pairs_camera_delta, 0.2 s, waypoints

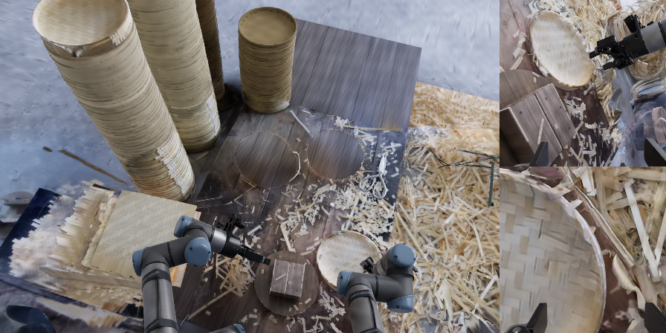R 456 428 1424, -2 53 85, 59 69 -42, 88. L 50 316 1311, 85 42 34, 37 0 -93, 88. Camera 1502, 0 -53 -85

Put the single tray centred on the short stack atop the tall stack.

R: position x=+7 y=+2 z=+3 rotation rx=-0.5 ry=+1.6 rz=+0.6 | L: position x=+0 y=-1 z=+0 rotation rx=+0.3 ry=+0.5 rz=+0.2
